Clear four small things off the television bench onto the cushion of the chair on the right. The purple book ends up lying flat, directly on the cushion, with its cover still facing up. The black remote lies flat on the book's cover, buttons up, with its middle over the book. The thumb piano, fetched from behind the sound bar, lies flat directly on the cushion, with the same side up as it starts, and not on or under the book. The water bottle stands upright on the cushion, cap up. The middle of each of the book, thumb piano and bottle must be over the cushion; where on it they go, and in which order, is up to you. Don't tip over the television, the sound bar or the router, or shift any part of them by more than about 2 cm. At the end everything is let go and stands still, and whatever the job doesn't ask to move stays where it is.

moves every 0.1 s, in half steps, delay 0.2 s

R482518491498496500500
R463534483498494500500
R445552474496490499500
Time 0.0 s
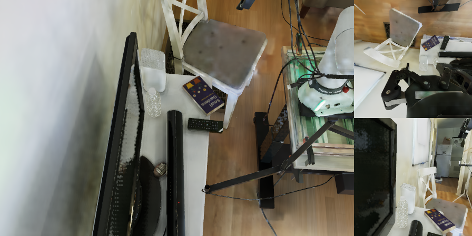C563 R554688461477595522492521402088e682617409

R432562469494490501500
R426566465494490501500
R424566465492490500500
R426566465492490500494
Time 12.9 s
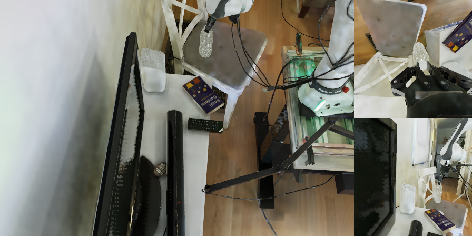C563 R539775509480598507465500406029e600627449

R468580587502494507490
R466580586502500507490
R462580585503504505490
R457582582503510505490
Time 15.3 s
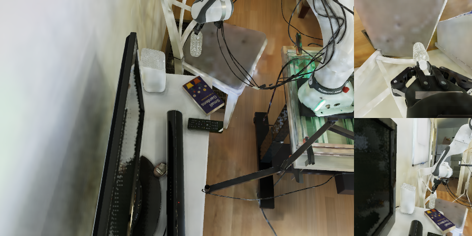C563 R530810537480597509461501408029e588663470

R494510509501504504540
R494510509501504504540
R494510507501504504540
R495508505501504504531
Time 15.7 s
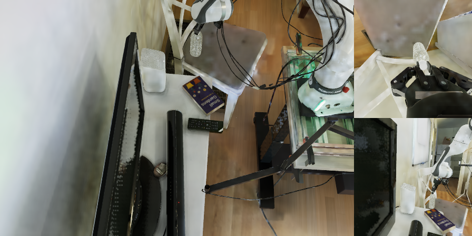C563 R530810537480597510460501408029e587663471

R495504503501502502522
R496502501501502502512
hold
hold
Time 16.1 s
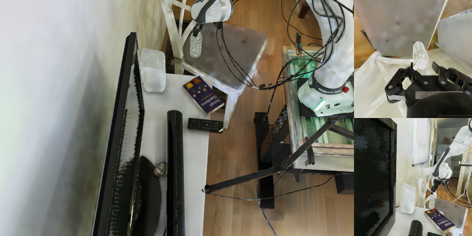C563 R530812538478597510459500409067e588665472

hold
hold
hold
hold
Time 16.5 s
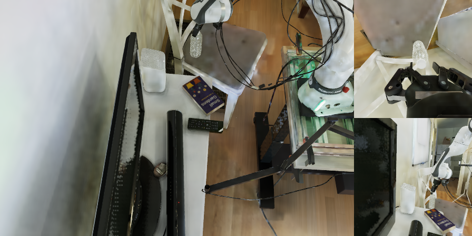C563 R529812538478597510458500409068e588665472

hold
hold
hold
hold
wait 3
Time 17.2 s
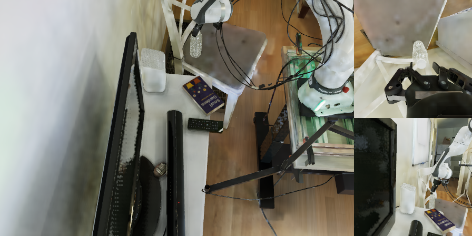C563 R529812538478597510459500409068e588664472

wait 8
R506468493
R507438487
R519426466496500501500
R528422443491500502500
R539444419487500501500
R545464402485500502500
R548480397485500502500
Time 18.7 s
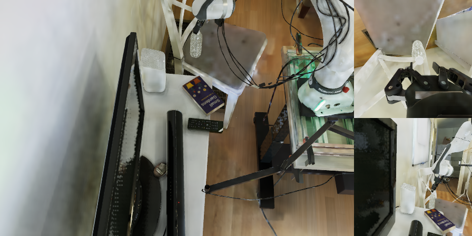C563 R531804536477597510458499409068e590658470

R550488399484500504500
R549490401486500505500
R546490404486500505500
R543488408486500505505
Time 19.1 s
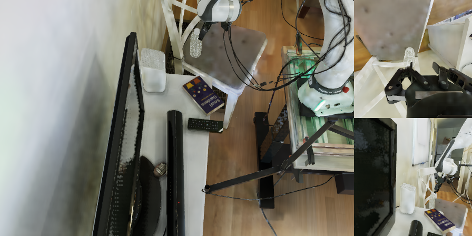C563 R537802522476597503458492410068e595650470

R541486407488500505505
R539484409488500505505
R537484408488502505500
R537484410488502505500
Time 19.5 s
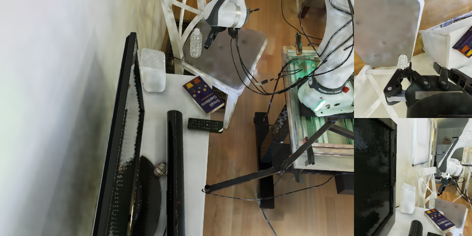C563 R543803508474597496458485410073e601646472

R534484412488502505500
R532484411488500507500
R530486411488500507500
R528486410477502511500
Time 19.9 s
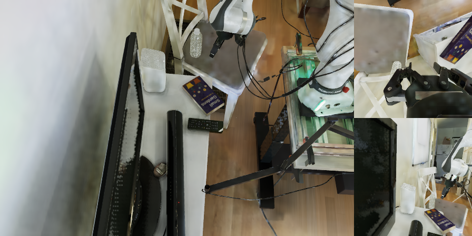C563 R549802494473596490458479412074e608643474

R524488411466504512500
R520490412459504515500
R516492411453504517500
R510494408450504519500
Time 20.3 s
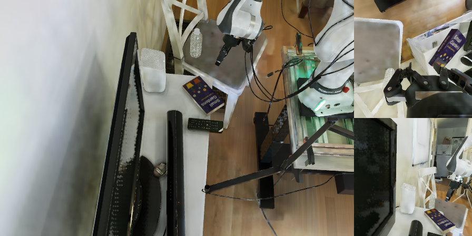C563 R555801480470593480458468415074e617642478

R505494406448506520500
R501492405448506520505
R498492409450506521505
R492492434463504518500
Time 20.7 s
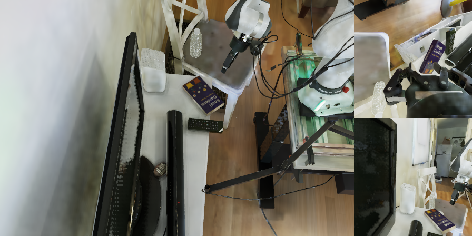C563 R560801466464584460459447426074e627645483

R487490443467504517500
R485490451469504515500
R485488453470504513500
R487488462474504512500
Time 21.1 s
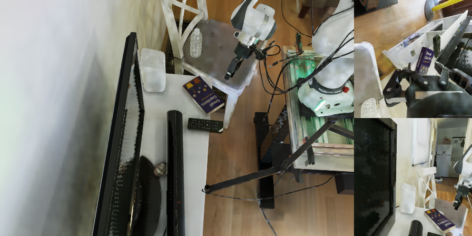C563 R562801455458573446462432438079e634650488

R487492476481502510500
R488492483484502508500
R489494485484502508500
R491494485484502508500
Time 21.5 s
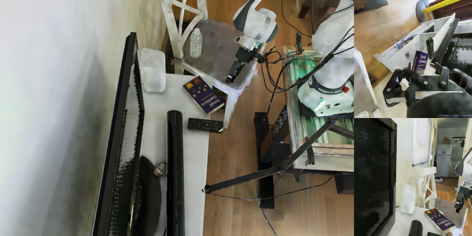C563 R562800448455566439463424446079e637653490

R493496488485502509500
R495496488485502509500
R495496488485502509500
R493496494488502507500
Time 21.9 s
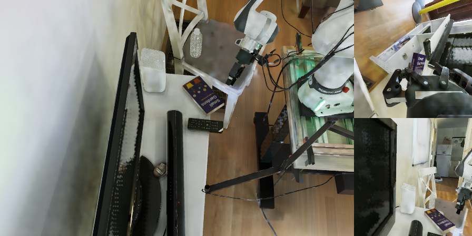C563 R562799445453562436464421450079e639655490

R492498498490500506500
R491498504493500504500
R490496506493500504500
R490498508495500505500
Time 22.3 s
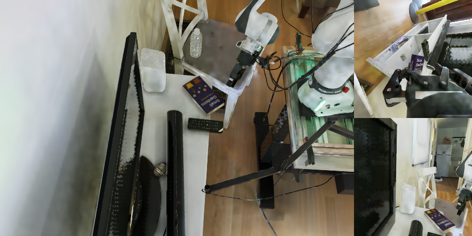C563 R562799443452559435465419453079e640656491

R492498508495500505500
R494500509
R496500507
R497500503
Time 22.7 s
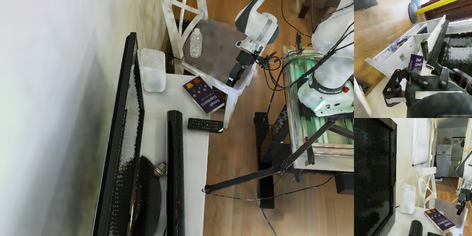C563 R561799443451557434466418454079e640657491

hold
hold
hold
hold
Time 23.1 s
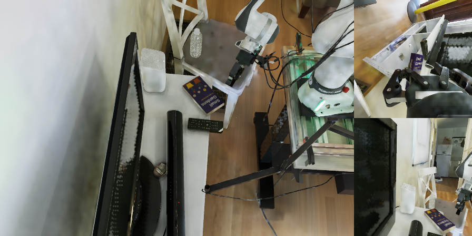C563 R561799444451556433467417455079e641658492

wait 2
R500512500488500505500
R498524500480500514500
R498540501468500521500
R495556503462502528500
